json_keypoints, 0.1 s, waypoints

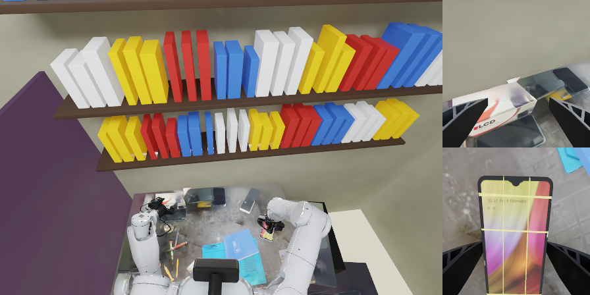R 425 -291 22, 0 1 -100, 31 95 1, 76. L 469 301 196, 79 -24 -57, -26 -96 3, 90. Camera -51 -19 1253, 67 3 -74, 5 -100 0
{"right": {"points": [424.2, -292.1, 142.2, 409.6, -336.8, 21.9, 439.7, -245.7, 22.6]}, "left": {"points": [374.6, 329.2, 264.3, 454.4, 248.0, 197.6, 483.3, 353.9, 193.8]}}

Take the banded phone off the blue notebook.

{"right": {"points": [425.0, -292.4, 136.0, 413.0, -331.0, 15.8, 438.6, -253.0, 16.2]}}
